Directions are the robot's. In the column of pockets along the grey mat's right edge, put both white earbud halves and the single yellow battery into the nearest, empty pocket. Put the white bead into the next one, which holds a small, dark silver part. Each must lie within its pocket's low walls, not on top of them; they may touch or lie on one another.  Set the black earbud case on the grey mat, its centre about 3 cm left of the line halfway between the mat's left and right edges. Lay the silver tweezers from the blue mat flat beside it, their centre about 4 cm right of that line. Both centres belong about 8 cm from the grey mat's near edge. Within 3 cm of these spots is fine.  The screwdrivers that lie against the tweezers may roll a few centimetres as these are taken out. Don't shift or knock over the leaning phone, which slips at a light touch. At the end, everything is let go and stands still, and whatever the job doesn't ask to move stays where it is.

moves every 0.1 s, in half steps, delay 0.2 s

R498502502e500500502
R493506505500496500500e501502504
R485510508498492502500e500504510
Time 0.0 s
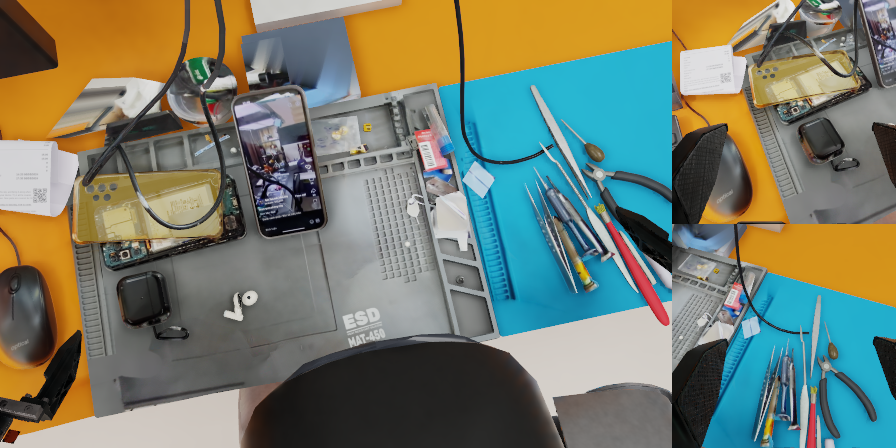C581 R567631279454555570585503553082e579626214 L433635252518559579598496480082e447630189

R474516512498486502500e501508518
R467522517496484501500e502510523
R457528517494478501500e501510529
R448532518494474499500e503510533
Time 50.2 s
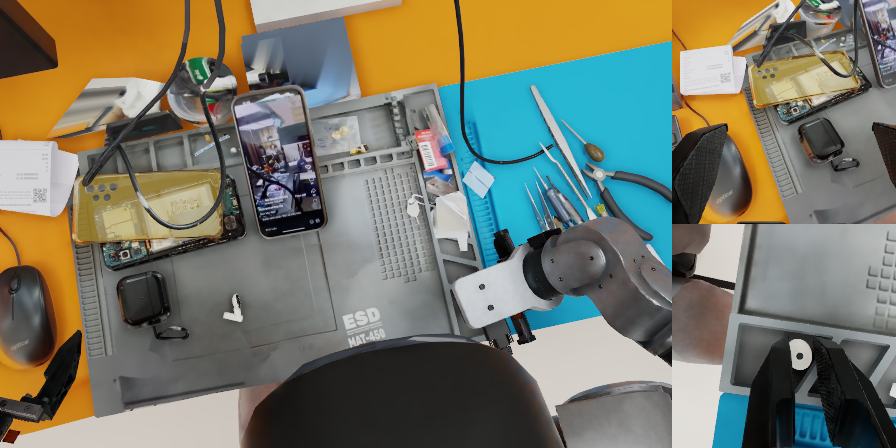C581 R532673255448584481466500594014e584622230 L433635252518559579598496480082e447630189

hold
hold
hold
hold
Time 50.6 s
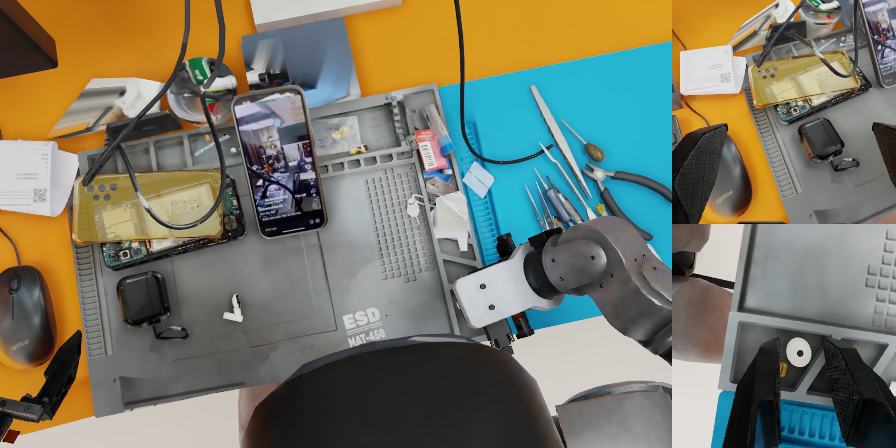C581 R533673255449584481465500594023e584622230 L433635252518559579598496480082e447630189

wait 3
R500488500
R500476500
R496472497
R486474498500494500500
R478478498502490498500
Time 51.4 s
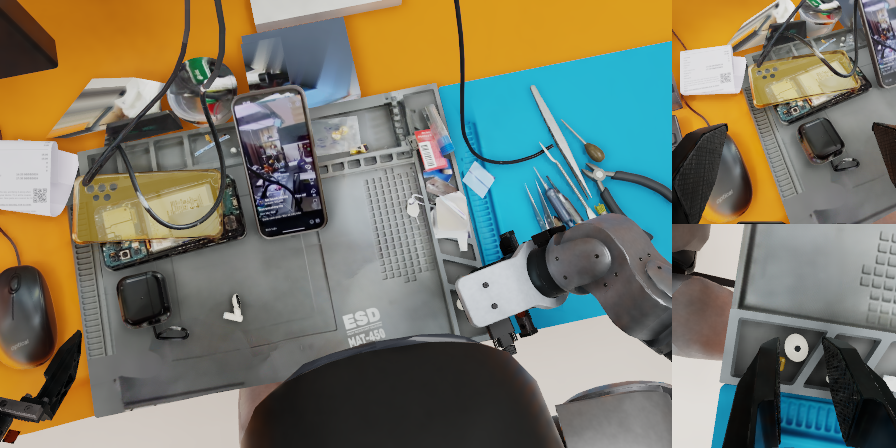C581 R533671255449584482465499594023e585621230 L433635252518559579598496480082e447630189

R478484498502488498500
R477494492500486498500
R473500493501484496500
R466502494503482496500
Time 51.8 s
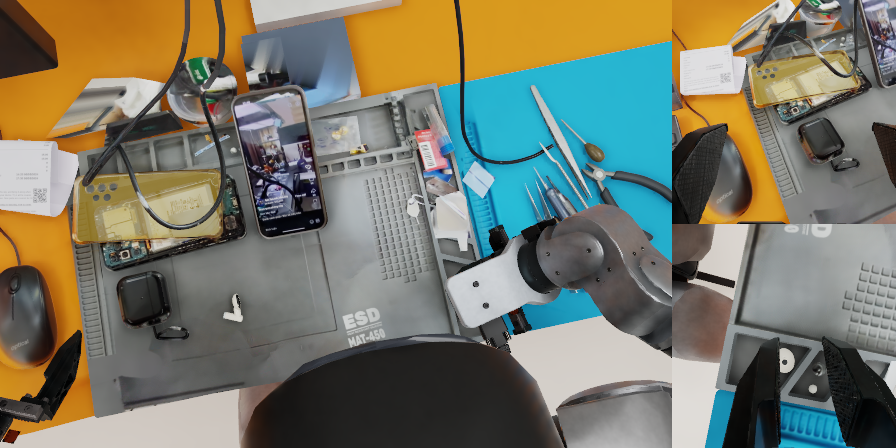C581 R530667256450585481460497592023e584622234 L433635252518559579598496480082e447630189

R467504492503482494500
R475504490501486494500
R475504492501486496500
R473504493503484496500e481506541
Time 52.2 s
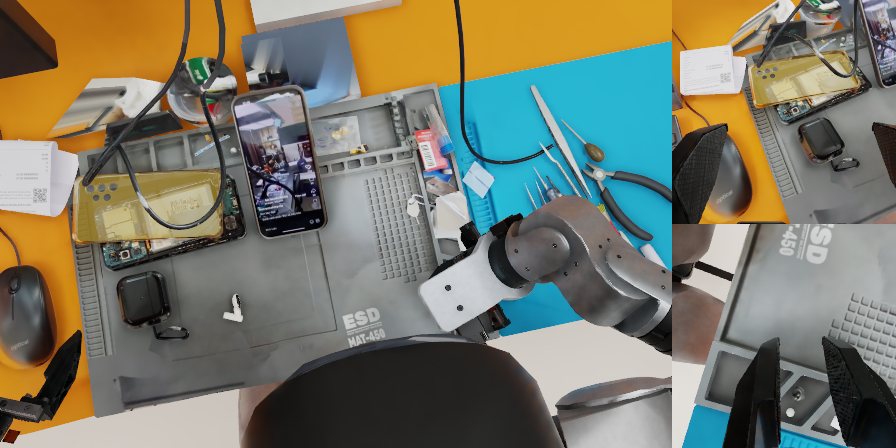C581 R524667256454586478450495587023e582625240 L433635252518559579598496480082e447630189

R468502495503482496500e476506549
R469504493503482494500
R473504489501486496500
R475504492503486494500
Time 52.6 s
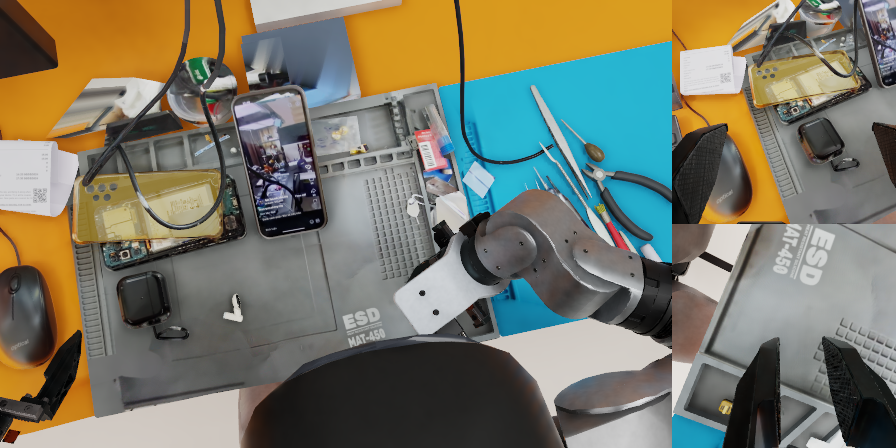C581 R519667256458588476442494581023e578626247 L433635252518559579598496480082e447630189

R472504495503484494500
R468502499505482495500e466500547
R470504499505482495500e465494549
R476504496503486494500
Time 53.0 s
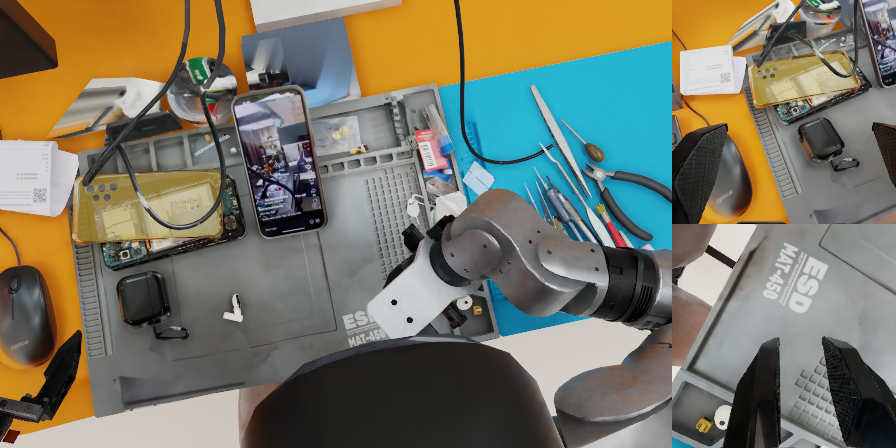C581 R513667256463589475434493575023e573629253 L433635252518559579598496480082e447630189

R475506492501486496500
R472504495503484496500
R467502501505482495500
R467502503507482495500e455488541
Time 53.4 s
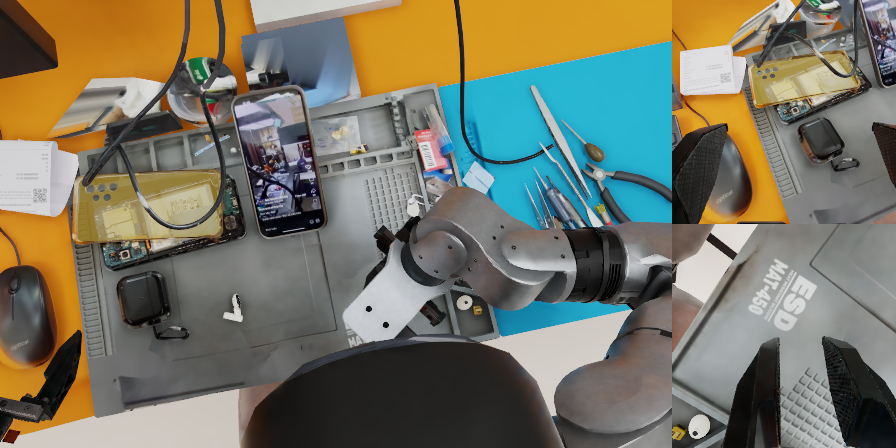C581 R509667255467591473427493568023e567628260 L433635252518559579598496480082e447630189

R475502502505486495500e465482537
R478504498503486494500
R472504495503484496500
R465502500505482497500
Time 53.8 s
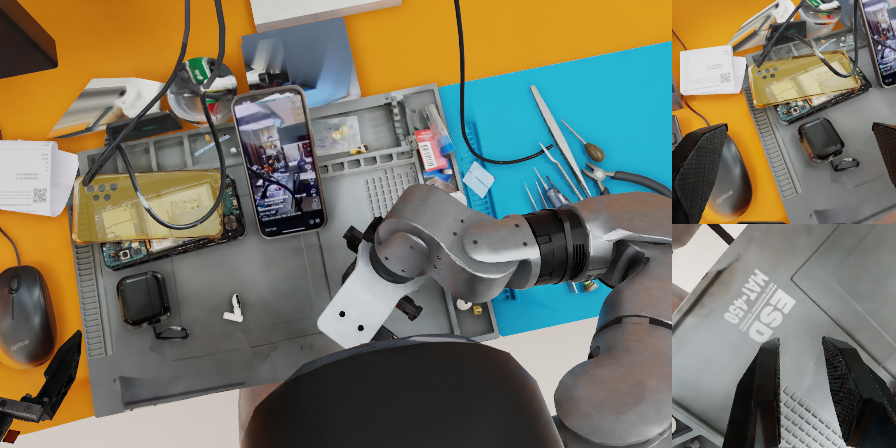C581 R504667256472592474420493559023e560627266 L433635252518559579598496480082e447630189

R465500502507482495500
R473500504507484497500e459478526
R473500504507486497500e461474526
R471500501505484497500
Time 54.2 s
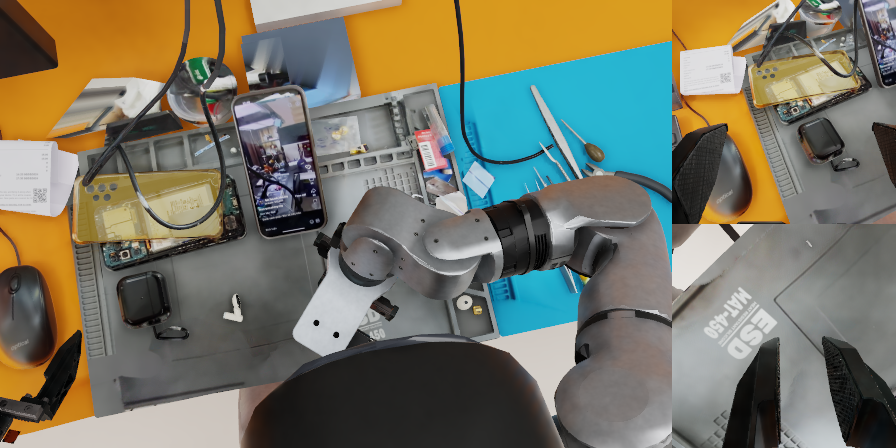C581 R498668256477594473414493551023e552626270 L433635252518559579598496480082e447630189

R465500500505482495500
R465500502507480497500
R473500504505486497500
R471498503505484497500
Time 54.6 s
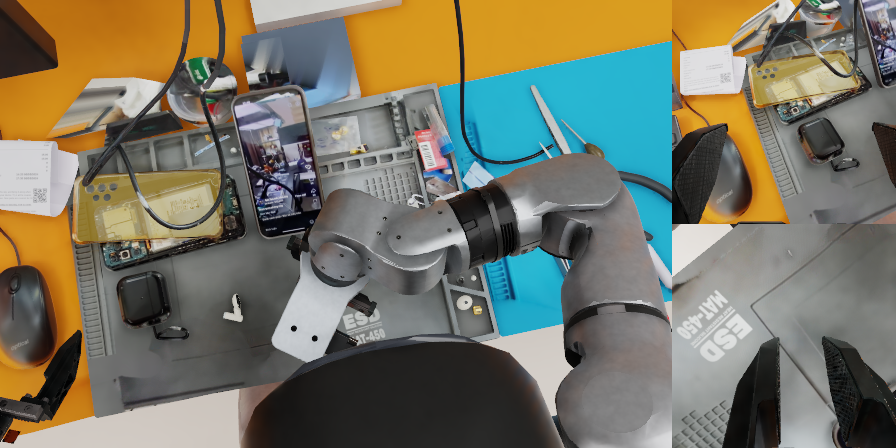C581 R493668256482595474409494542023e545623273 L433635252518559579598496480082e447630189

R467496505507484497500e456474511
R463496504509480497500e450470510
R465498504507482497500
R471500503505486497500
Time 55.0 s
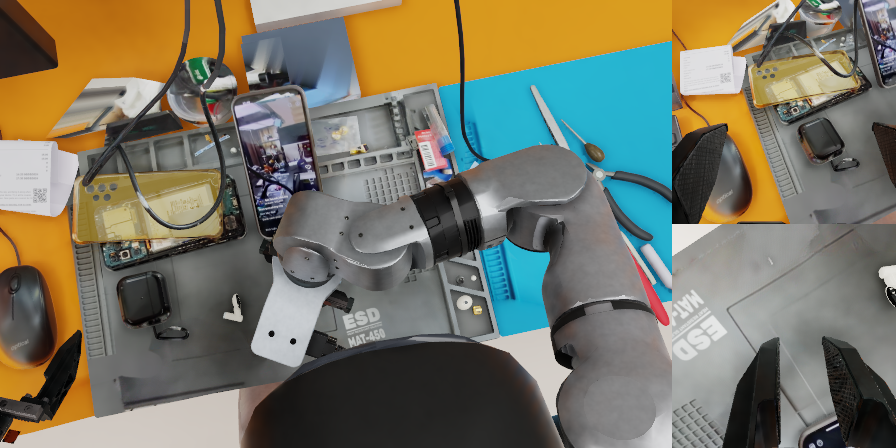C581 R488668256487596475405495532023e538621274 L433635252518559579598496480082e447630189

R469496505506486499500
R469496505506484499500
R470496507507486497500
R473496506507486497500e464474498
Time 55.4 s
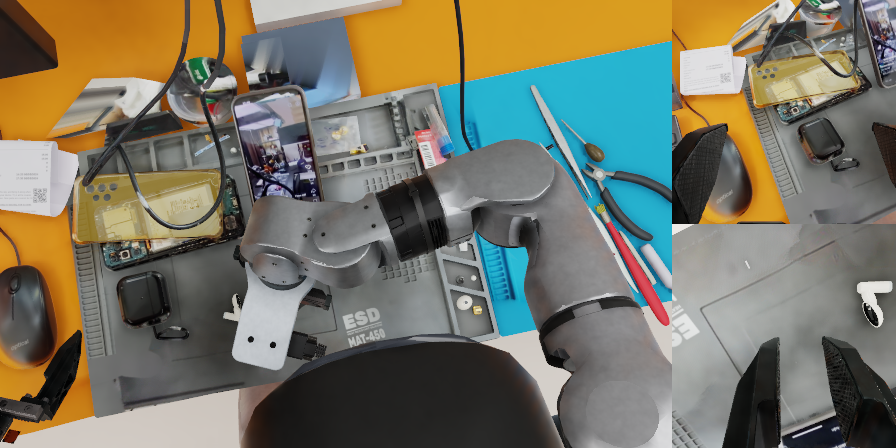C581 R483669256490597477403496523023e532618274 L433635252518559579598496480082e447630189

R475494506506488499500e466472498
R475494502504488499500
R480496501502492500500
R479496503504492501500
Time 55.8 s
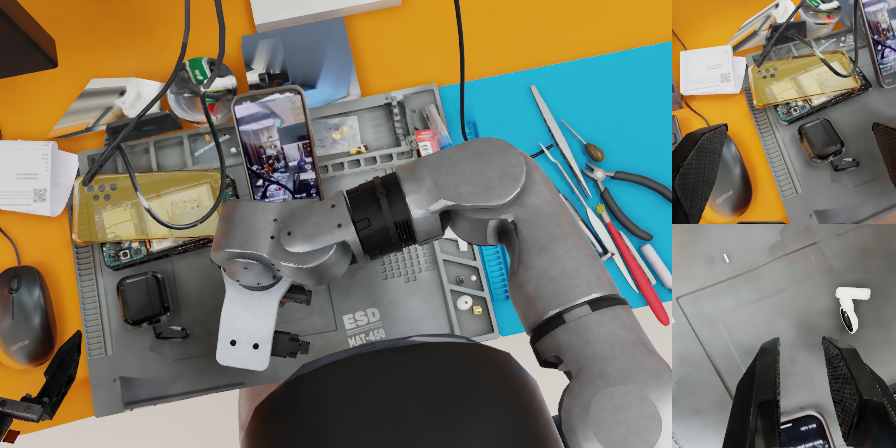C581 R480669257494598479401497515023e526615274 L433635252518559579598496480082e447630189

R481494505504492501500
R481494507504492499500
R481494503504492499500
R483494505504494499500
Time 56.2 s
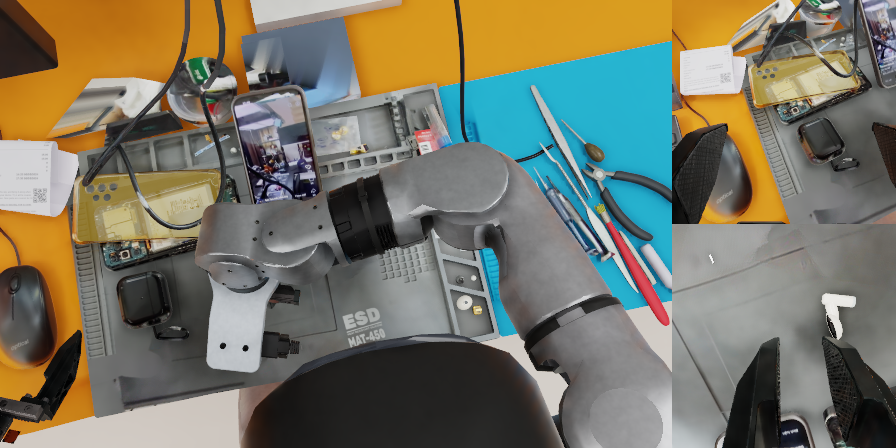C581 R477669256496598479401498510023e523614273 L433635252518559579598496480082e447630189

R483494503504494501500e480478497
R483494503504494501500e480478497
R484494501504494501500
R484496501502494500500
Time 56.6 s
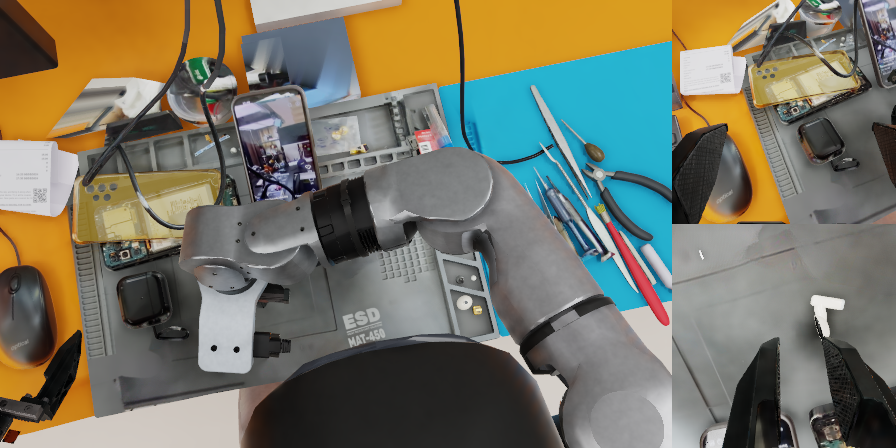C581 R475669257498598481400499506023e520613272 L433635252518559579598496480082e447630189

R483494503504494501500
R483494505504494501500
R483494503504494501500
R483494505504494499500
